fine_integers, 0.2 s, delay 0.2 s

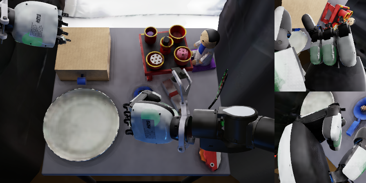R 391 -35 64, 12 7 -99, 6 -100 -6, 32, tips 37 98 74, 38 41 80, 11 74 12, 24 73 -4, 37 72 -19. L 561 223 129, -8 0 -100, 0 -100 0, 26, tips 50 -100 60, 49 -49 63, 29 -76 1, 46 -71 -7, 57 -73 -27. Camera 149 0 702, 41 0 -91, 0 -100 0
39110,-3530,6369,-30696,-893,-1832,3226,3675,9843,7385,3834,4137,8035,1089,7429,1177,2415,7336,-352,3713,7222,-1898,56127,22263,12938,-31351,-50,1262,2606,4977,-10022,5962,4929,-4868,6301,2888,-7618,136,4627,-7142,-712,5707,-7275,-2742

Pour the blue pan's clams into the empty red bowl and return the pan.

39263,-2972,5437,-31029,-1795,-2649,2855,3675,9845,7386,3834,4119,8040,1094,7430,1182,2415,7336,-352,3717,7223,-1894,56120,22256,12939,-31353,-37,1265,3214,4978,-9977,5952,4927,-4885,6296,2887,-7618,135,4626,-7143,-712,5704,-7275,-2746
